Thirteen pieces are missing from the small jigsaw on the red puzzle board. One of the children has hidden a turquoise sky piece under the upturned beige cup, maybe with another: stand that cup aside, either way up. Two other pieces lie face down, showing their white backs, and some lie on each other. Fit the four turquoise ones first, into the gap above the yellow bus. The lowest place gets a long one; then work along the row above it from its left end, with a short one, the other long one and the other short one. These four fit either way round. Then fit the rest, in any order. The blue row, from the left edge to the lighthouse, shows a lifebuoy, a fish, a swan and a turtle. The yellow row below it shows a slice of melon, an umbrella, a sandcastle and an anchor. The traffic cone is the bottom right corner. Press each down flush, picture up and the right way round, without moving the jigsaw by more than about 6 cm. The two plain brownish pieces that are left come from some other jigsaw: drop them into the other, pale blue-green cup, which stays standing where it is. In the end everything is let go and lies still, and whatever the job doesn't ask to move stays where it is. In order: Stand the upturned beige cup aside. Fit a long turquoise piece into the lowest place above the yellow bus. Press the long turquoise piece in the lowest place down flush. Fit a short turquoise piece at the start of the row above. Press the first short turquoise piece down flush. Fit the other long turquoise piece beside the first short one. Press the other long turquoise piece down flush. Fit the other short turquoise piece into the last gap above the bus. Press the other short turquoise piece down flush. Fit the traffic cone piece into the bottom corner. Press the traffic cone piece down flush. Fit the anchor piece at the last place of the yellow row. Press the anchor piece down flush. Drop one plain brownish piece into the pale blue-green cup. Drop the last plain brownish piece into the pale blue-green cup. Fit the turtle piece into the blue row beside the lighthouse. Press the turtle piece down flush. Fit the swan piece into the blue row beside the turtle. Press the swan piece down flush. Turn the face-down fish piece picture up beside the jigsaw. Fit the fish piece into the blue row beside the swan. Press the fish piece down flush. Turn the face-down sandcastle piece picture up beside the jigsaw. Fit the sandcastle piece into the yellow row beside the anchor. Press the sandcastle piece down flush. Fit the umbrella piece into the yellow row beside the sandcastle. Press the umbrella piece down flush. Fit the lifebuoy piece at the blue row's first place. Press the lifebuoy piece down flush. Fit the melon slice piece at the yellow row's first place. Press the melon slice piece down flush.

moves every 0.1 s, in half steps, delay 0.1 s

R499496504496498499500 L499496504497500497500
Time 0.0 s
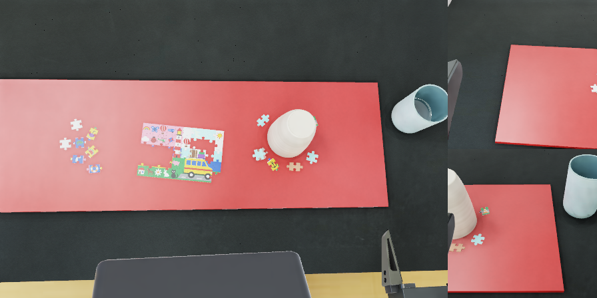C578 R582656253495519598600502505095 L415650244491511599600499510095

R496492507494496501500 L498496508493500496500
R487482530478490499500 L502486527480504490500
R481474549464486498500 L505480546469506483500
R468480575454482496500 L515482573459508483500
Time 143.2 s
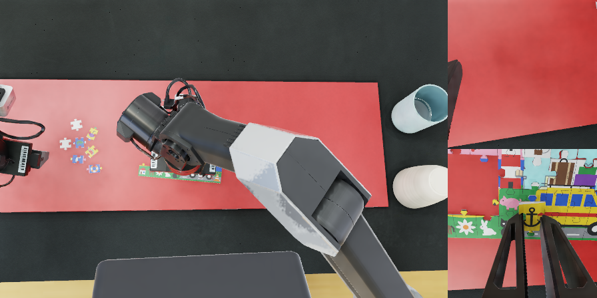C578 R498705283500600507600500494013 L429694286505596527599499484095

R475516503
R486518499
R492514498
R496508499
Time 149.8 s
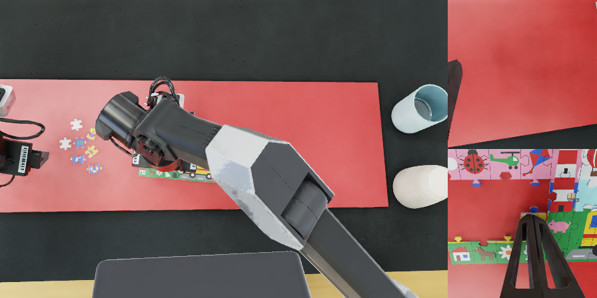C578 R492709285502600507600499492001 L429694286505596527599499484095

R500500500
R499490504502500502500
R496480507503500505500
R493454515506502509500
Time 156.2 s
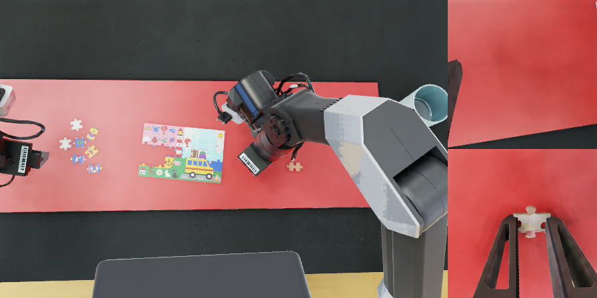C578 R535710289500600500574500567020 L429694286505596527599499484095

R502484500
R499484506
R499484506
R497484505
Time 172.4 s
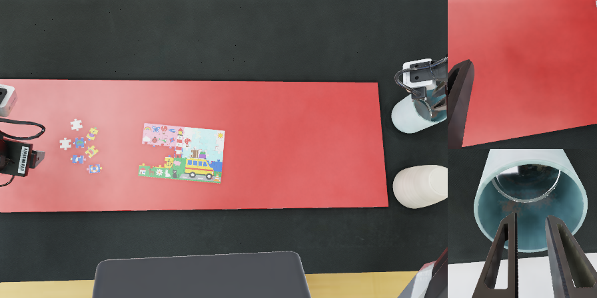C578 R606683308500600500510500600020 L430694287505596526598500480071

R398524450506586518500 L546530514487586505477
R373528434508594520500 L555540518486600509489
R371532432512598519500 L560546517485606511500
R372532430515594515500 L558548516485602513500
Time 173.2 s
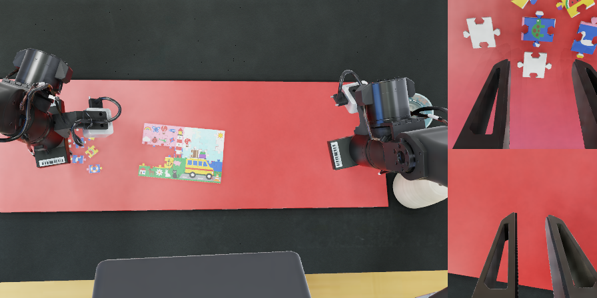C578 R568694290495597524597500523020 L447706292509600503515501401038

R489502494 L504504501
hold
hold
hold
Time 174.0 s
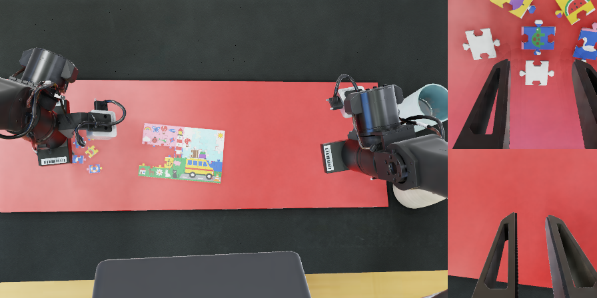C578 R566694289495597525598500520020 L448706293508600502511501401035

L508508500500502500493
L506512499
L502518500
L502522500
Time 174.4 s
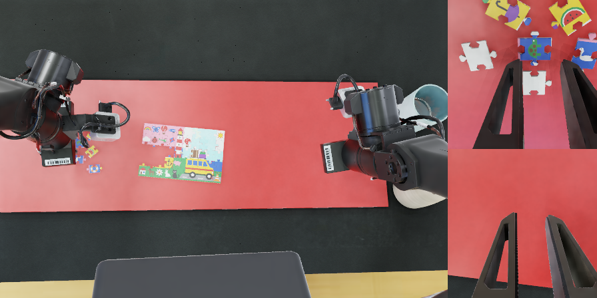C578 R566694289495597525598500520020 L449708292508600501510501400025

L500518498
L498512498
L498506498
L498506498
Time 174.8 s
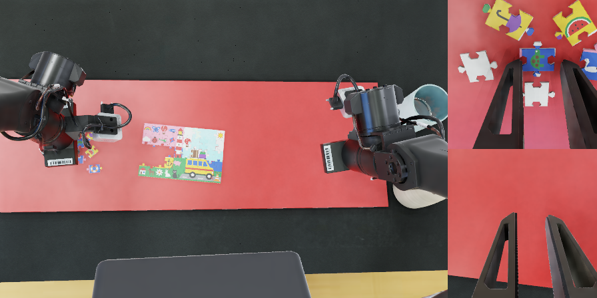C578 R566694289495597525598500520020 L449710292508600501510501400025

L498506498
L498506498
L498506498
L500506498
L500506498
L498506498
L498506498
L498506498
L500506498
L500506498
L498506498
L498506498500500500495
L498506498500500500495
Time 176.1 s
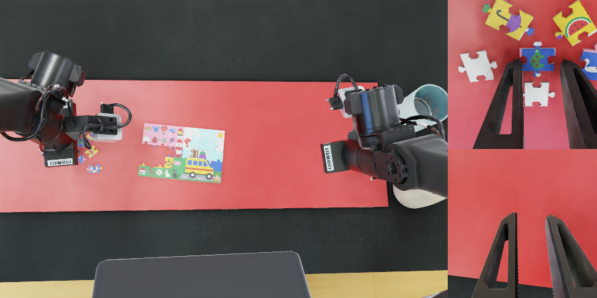C578 R566694289495597525598500520020 L450710292508600502510501400024

L500506500500500502495
L500506502500500502495
L500506502500500500495
L500506502500500500495
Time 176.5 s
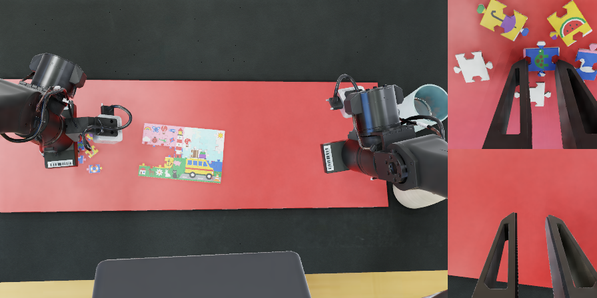C578 R566694289495597525598500520020 L450710292508600501509501400018

L500506502500500500495
L500506502500500500495
L500502502500500500508
L500498502
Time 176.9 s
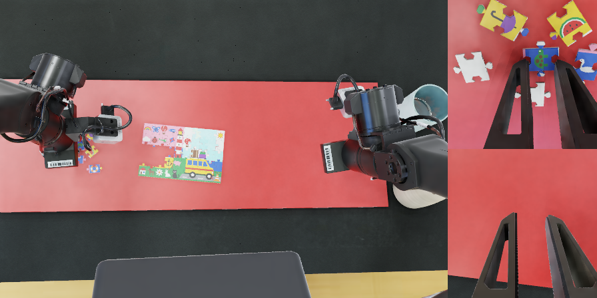C578 R566694289495597525598500520020 L450710292508600501509501400017

L500492502
L500488502
L500488502
L500486502
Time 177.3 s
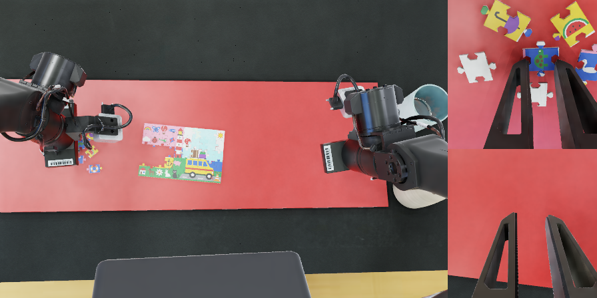C578 R566694289495597525598500520020 L450710292508600502509501400018

L500488502
L500490502
L500492502
L500490502
L500492502
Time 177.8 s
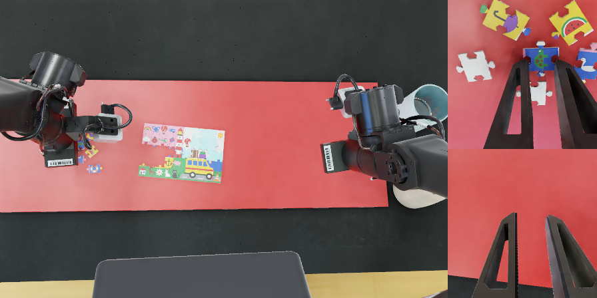C578 R566694289495597525598500520020 L450709292508600501509500400018

L502494502
hold
L500498500500500500508
hold
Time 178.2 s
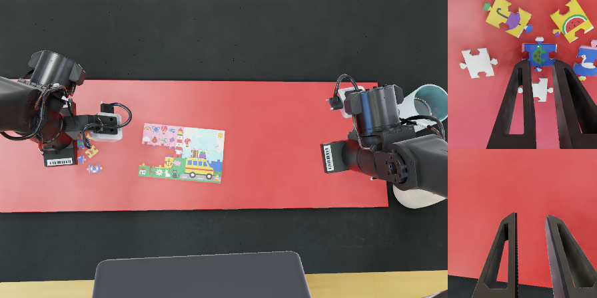C578 R566694289495597525598500520020 L450708292508600502509501400015

L500498500500500500521
L500496500500500500522
L500498500500500500512
hold
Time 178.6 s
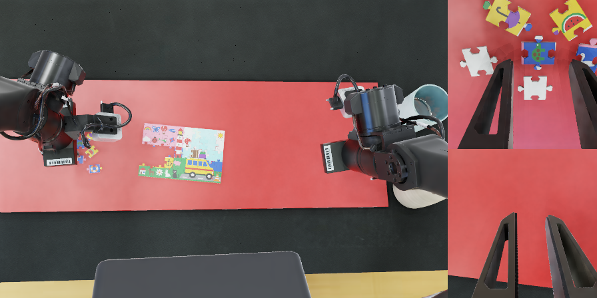C578 R566694289495597525598500520020 L450708292508600502509501400035

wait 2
L500496502
L502492502
L502494502
hold
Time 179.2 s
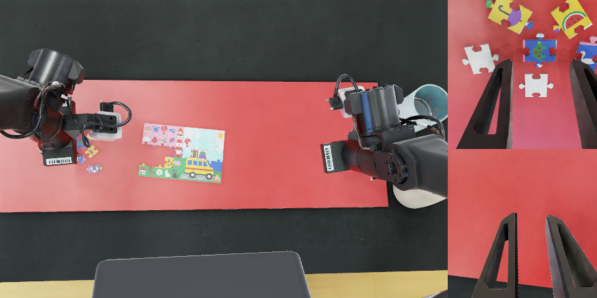C578 R566694289495597525598500520020 L450707293508600502509501400036

hold
hold
L500502498500502500489
L499506496500502500489
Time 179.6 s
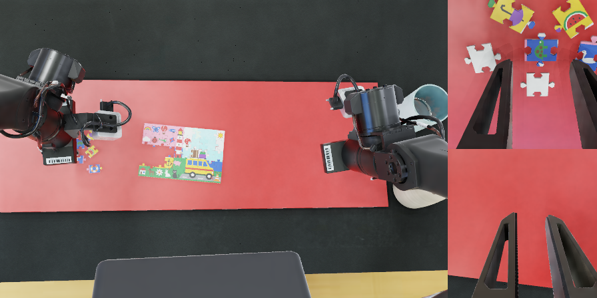C578 R566694289495597525598500520020 L450707293508600502509501400033

L499512496500500500494
L499516496
L500518498
L500520498
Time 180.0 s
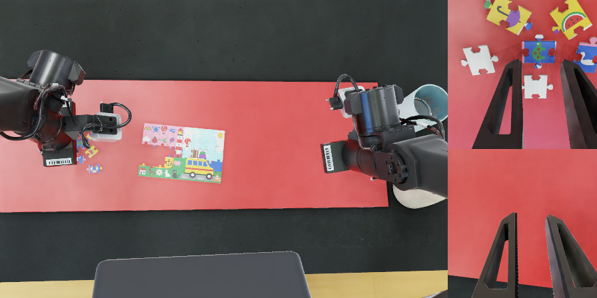C578 R566694289495597525598500520020 L450708292508600502509501400025

L499518496
L499514496
L499508496
L499508496
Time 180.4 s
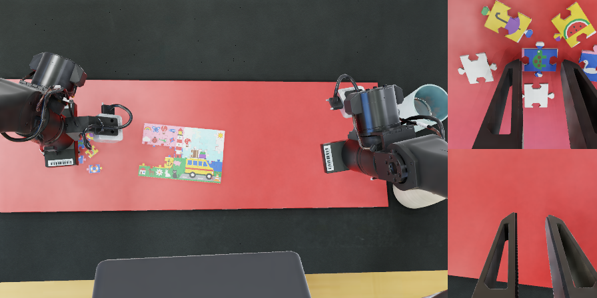C578 R566694289495597525598500520020 L450710292508600502509501400025

L499508496
L499506496
L499506496
L500506498
L500506498
L498506498
L498506498
L500506498
L500506498
L498506498
L500506498
L501506496498502502495
L498506498498500502495
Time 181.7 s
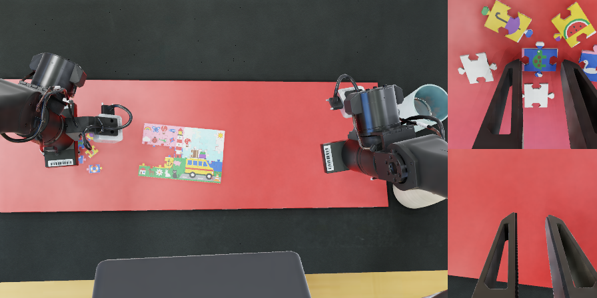C578 R566694289495597525598500520020 L450710292508600502509501400024

L498506498498500500495
L500506500500500500495
L500506502500500500495
L500506502500500502495
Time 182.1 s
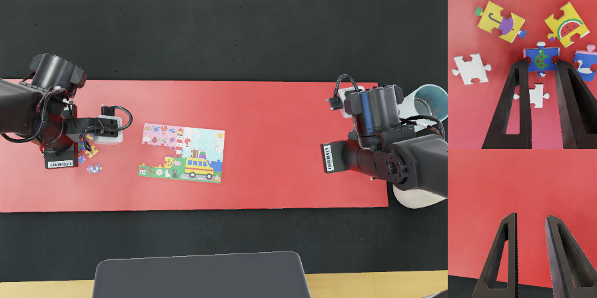C578 R566694289495597525598500520020 L450710292508600501508500400018

L499506504500500502495
L499506504500500500495
L499502504500500500508
L499498504
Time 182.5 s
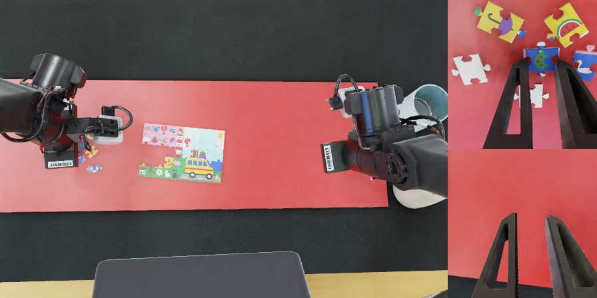C578 R566694289495597525598500520020 L450710292508600501508500400018

L499492504
L500488502
L499488504
L499486506
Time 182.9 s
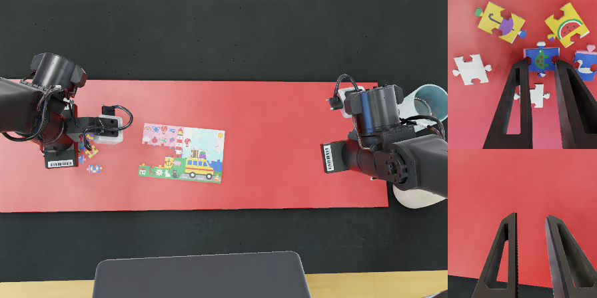C578 R566694289495597525598500520020 L450710292508600500508500400018

L501486506
L501488506
L501488506
L501488506
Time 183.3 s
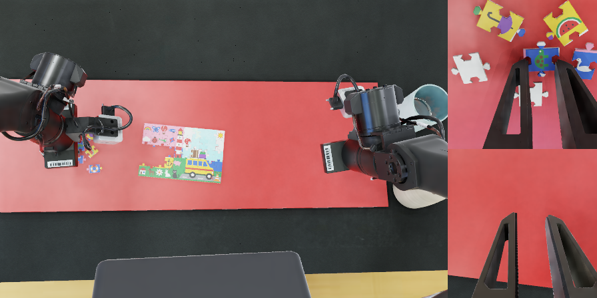C578 R566694289495597525598500520020 L450710291508600500508499400018

L501490506
L501492504
L499494504
L500496502
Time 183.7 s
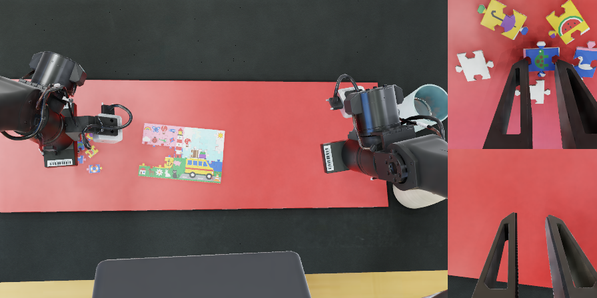C578 R566694289495597525598500520020 L450709292508600501508500400018

hold
hold
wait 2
L513492499
L525482497500502500500
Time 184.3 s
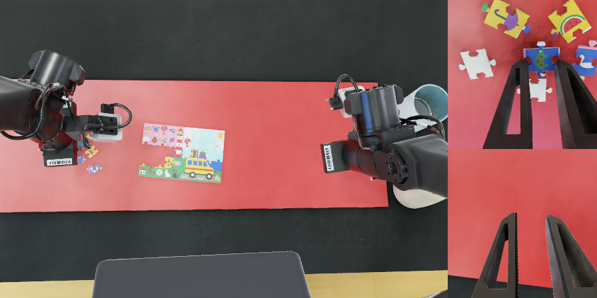C578 R566694289495597525598500520020 L450708292508600501509500400018

L571486493502508500500
L609492488502512498500
L636500484503518497500
L640506479500518500500
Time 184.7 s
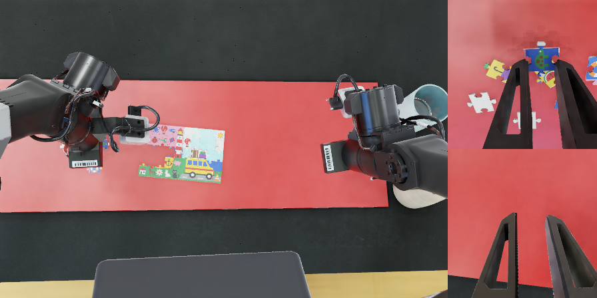C578 R566694289495597525598500520020 L464705291508600503505502400018

L642508477498518500500
L644510478498518500500
L629512480500516500500
L614514481500514500500
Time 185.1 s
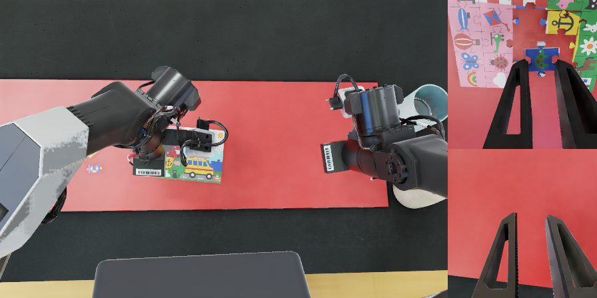C578 R566694289495597525598500520020 L491704288509600502495503400018

L576520488498508502500
L548524496
L523522499
L515518499
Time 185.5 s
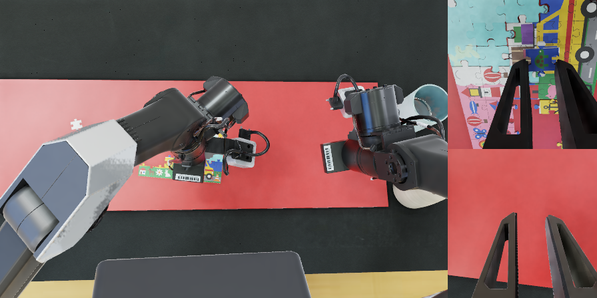C578 R566694289495597525598500520020 L504706287509600501490502401018

L509512498
L505508497
L503504497
L503504497
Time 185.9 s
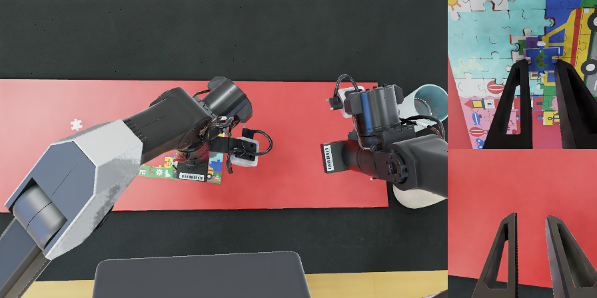C578 R566694289495597525598500520020 L505707287509600501490502401018

L503504497
L503504497
L501504496
hold
hold
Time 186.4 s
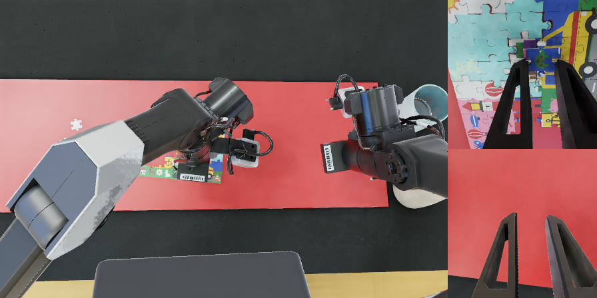C578 R566694289495597525598500520020 L505707287509600501490502401018

hold
L498508498
L499514496498502502500
L497514495
L499514496498502502500
L499512496
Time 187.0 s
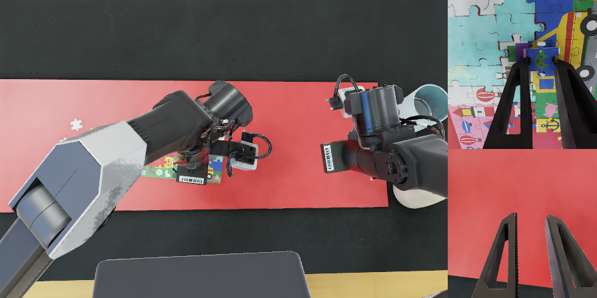C578 R566694289495597525598500520020 L505709285507600499489500401018

L498512498498500502500
L498510498
L498510498
L498510498
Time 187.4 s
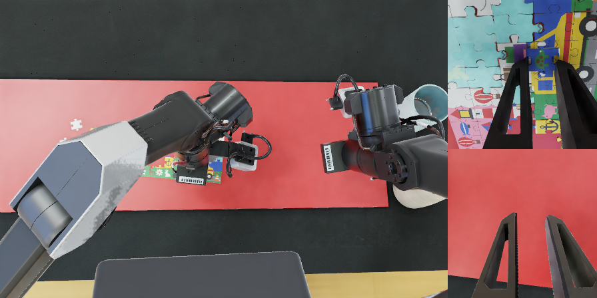C578 R566694289495597525598500520020 L505710285507600499489500401018

L498510498
L498510498
L498510498
L498508498
L498508498
L500508498
L500508498
L498508498
L498508498
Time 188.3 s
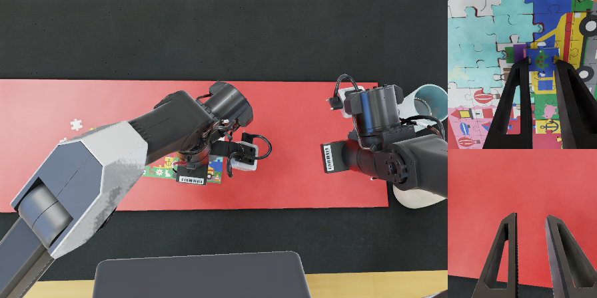C578 R566694289495597525598500520020 L505710285507600499489500401018

L498508498
L500504498
L502500500500500500500
L502494502502500498500
L501490504
L504476509505498495500
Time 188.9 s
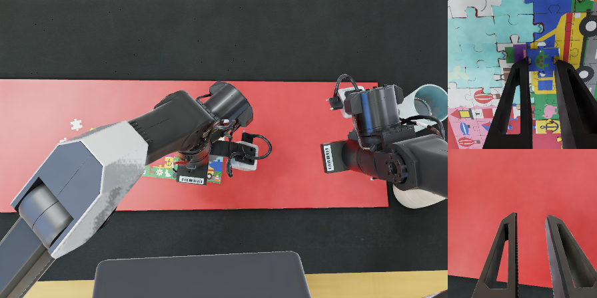C578 R566694289495597525598500520020 L505710285507600499489500401018

L505462513506498493500
L505464513506500493500
L504470511505500495500
L490478510
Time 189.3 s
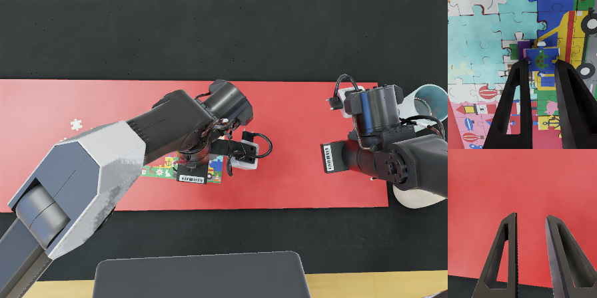C578 R566694289495597525598500520020 L505708286508600500489501401018

L476484509
L463484511502498498500
L461484510
L465482511500496498500
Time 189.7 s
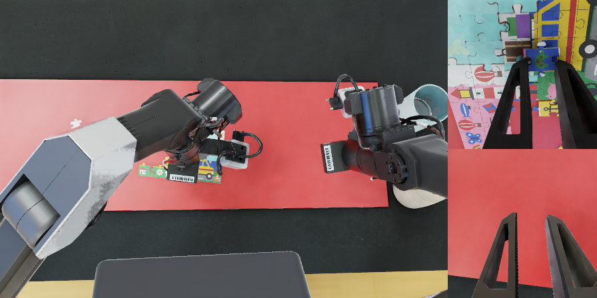C578 R566694289495597525598500520020 L500709286508600500489501401018

L465482511
L465484513
L463486511502498498500
L463484511
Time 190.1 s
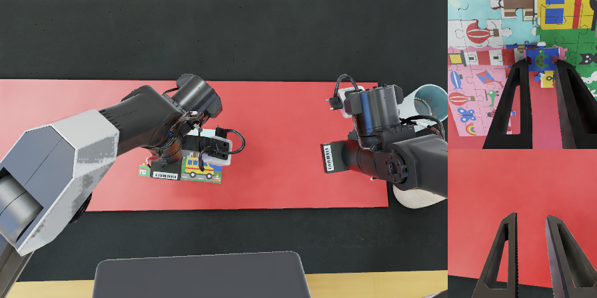C578 R566694289495597525598500520020 L493710287507600499490500401018

L463486511500498498500
L476486507
L491484506
L499484506
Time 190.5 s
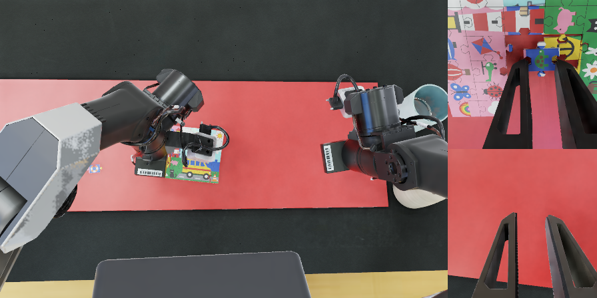C578 R566694289495597525598500520020 L487710288507600498491499400018

L501486504
L501486504
L501486504
L507490508
L513498507
L517504508
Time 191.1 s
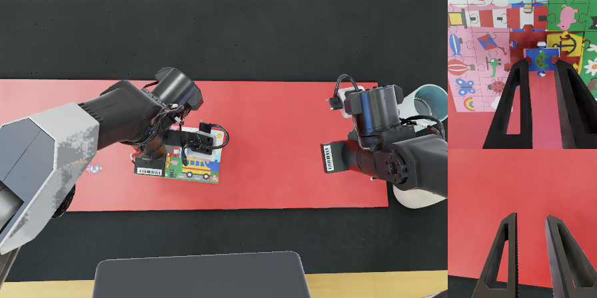C578 R566694289495597525598500520020 L488708289508600500491500400018

L516510503
L510510500
L504504499
hold
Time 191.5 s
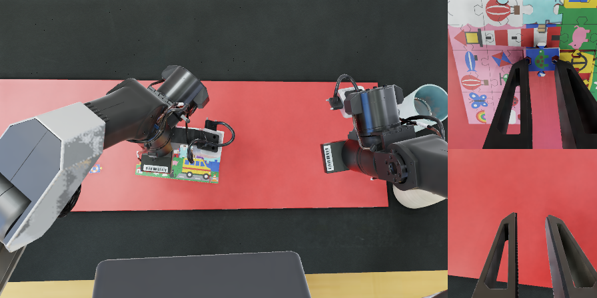C578 R566694289495597525598500520020 L490709290509600500491501400018

hold
hold
hold
hold
hold
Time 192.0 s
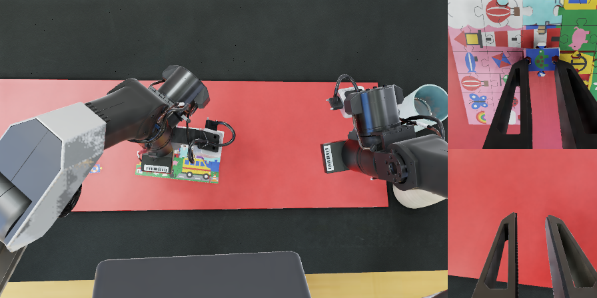C578 R566694289495597525598500520020 L490709290508600500491501400018

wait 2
L500494500
L500488500
L486490499500502500500
L470494496
L474494497
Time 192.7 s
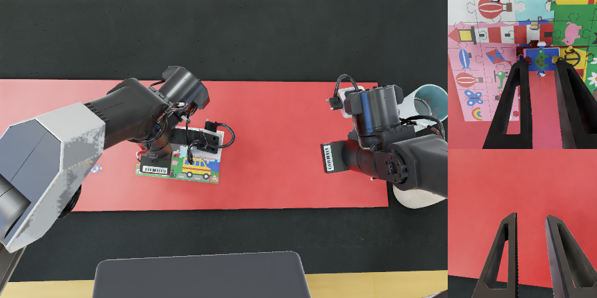C578 R566694289495597525598500520020 L489709289507600499490499401018

L487494503
L505498507
L513504507
L515506507
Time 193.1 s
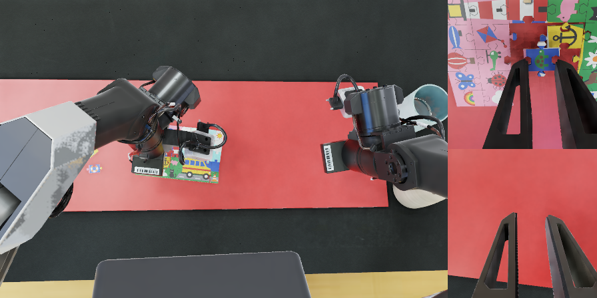C578 R566694289495597525598500520020 L487708289507600499490500400018

L516510503
L508508500
L502504500
hold
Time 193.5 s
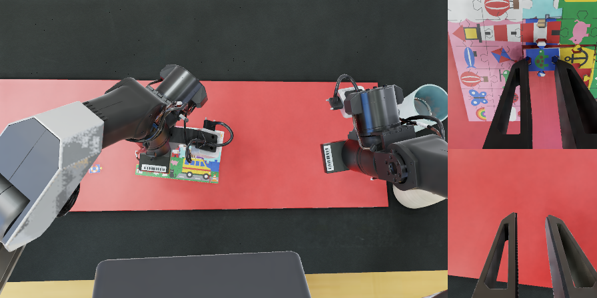C578 R566694289495597525598500520020 L490709290508600500490501400018

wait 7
L500494500
L500486500
L488488497500504500500
L478494497
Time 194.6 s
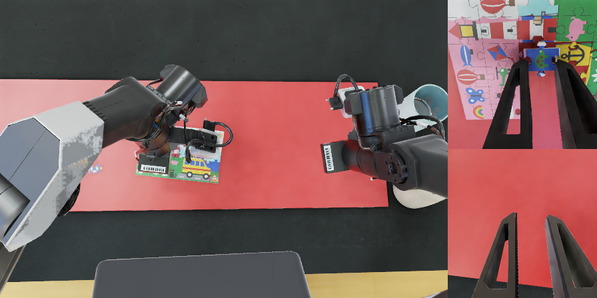C578 R566694289495597525598500520020 L489709290507600499489500401018

L482496498
L491496502
L505500503
L513504505
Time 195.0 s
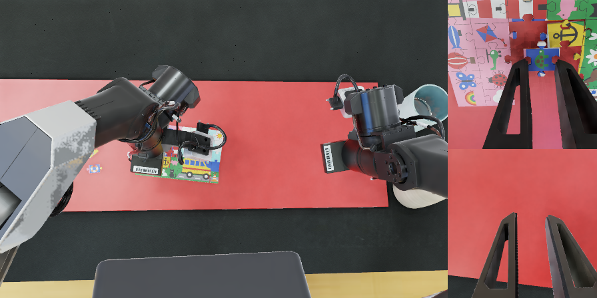C578 R566694289495597525598500520020 L486708289507600498488499401018

L515508505
L516510503
L511510498
L504506499
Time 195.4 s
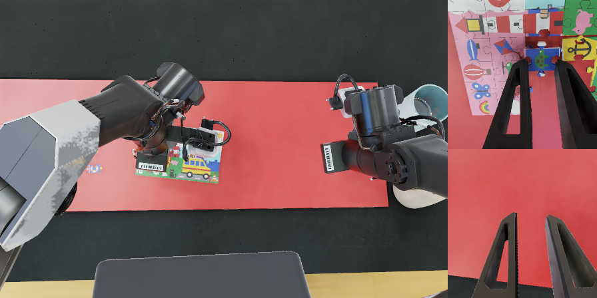C578 R566694289495597525598500520020 L489709291508600500488501401018

hold
hold
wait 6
L500494498
L500486498
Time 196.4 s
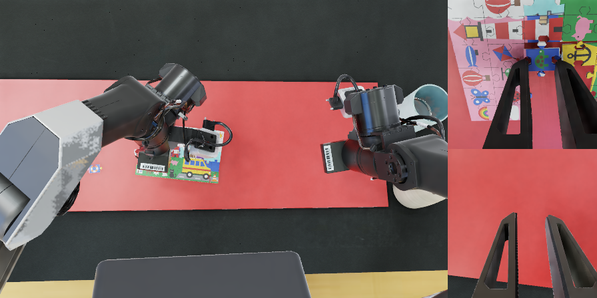C578 R566694289495597525598500520020 L489709290508600499488500401018

L491488496
L483492494
L485494495
L492494500
